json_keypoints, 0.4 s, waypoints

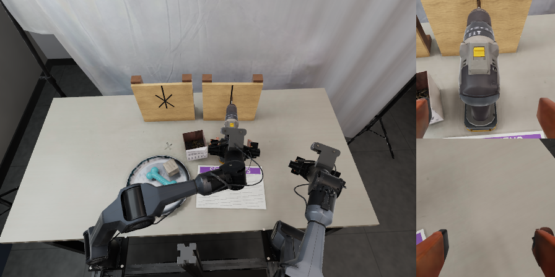R 195 -402 203, 54 -29 -79, -47 -88 1, 80. L 300 -147 223, 81 -11 -58, -13 -99 0, 99. Camera -130 -45 942, 53 -2 -85, -4 -100 0
{"right": {"points": [130.3, -366.4, 297.7, 218.4, -357.6, 202.5, 171.2, -445.8, 203.2]}, "left": {"points": [203.6, -133.9, 292.5, 292.6, -205.7, 222.7, 308.2, -87.7, 222.7]}}

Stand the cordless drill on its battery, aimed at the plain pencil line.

{"right": {"points": [130.5, -366.3, 297.6, 218.6, -357.3, 202.4, 171.4, -445.7, 203.1]}, "left": {"points": [200.6, -128.2, 305.1, 290.8, -201.0, 237.6, 306.1, -82.2, 236.3]}}
